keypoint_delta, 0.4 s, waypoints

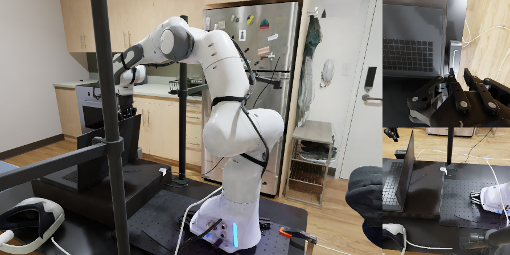R -318 355 1148, 0 100 -1, 44 1 90, 27. Camera 574, 0 30 95, 100 0 0

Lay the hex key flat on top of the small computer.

done
